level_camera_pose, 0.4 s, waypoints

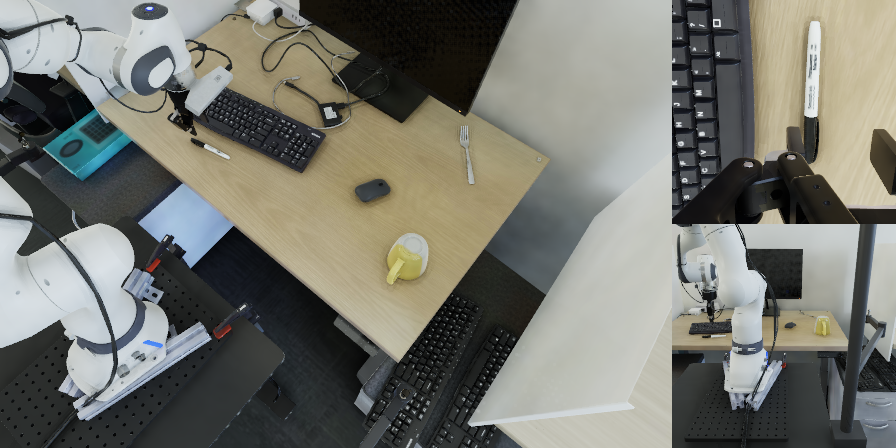R -367 908 763, 0 100 -1, -50 -1 -87, 44. Camera 1022, 0 89 46, 100 0 0
R408727441500600499450499413044

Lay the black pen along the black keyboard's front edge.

done
